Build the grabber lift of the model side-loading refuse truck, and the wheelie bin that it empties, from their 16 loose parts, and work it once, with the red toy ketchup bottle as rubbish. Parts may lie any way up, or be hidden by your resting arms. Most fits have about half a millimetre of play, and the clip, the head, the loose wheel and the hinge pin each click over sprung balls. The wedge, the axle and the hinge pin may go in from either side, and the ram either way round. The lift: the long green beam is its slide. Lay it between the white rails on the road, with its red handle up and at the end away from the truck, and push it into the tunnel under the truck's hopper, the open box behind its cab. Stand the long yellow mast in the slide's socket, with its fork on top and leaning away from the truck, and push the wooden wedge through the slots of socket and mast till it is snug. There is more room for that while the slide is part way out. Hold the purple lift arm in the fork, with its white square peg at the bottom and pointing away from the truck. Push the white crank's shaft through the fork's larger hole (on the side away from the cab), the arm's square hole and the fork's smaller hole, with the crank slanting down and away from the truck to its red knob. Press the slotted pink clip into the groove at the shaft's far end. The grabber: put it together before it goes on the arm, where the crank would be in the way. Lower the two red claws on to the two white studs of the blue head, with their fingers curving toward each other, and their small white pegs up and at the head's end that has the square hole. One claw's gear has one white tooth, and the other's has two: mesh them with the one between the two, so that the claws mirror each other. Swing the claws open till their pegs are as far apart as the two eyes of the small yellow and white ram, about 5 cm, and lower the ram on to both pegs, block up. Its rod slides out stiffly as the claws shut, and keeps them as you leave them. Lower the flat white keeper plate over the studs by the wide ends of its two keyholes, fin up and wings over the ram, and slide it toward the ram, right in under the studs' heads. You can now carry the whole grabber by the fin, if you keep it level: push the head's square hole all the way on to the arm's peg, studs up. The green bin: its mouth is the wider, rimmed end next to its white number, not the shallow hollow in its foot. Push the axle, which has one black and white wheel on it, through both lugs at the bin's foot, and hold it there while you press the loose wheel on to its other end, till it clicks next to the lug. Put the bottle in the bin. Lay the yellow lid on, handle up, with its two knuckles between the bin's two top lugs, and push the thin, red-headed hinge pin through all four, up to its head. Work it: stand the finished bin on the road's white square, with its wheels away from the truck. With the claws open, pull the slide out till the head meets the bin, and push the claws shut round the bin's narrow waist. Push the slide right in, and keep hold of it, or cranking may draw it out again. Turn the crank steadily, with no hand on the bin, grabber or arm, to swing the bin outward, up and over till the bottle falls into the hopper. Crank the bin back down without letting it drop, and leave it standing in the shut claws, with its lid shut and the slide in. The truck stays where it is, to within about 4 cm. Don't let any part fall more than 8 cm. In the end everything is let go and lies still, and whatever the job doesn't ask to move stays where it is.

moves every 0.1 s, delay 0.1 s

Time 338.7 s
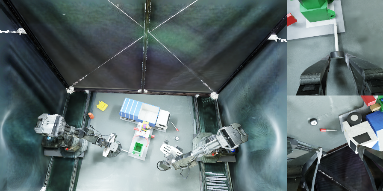C564 R555780300509579561416473546063 L471812297569571486472509404027

L504503501494498499490
L502502501
L501502502
L501502501
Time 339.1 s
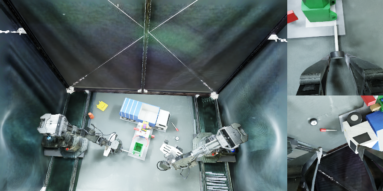C564 R555780300509579561416473546063 L471813297570570484474505404027

L501502501
L501502501
L501501501
hold
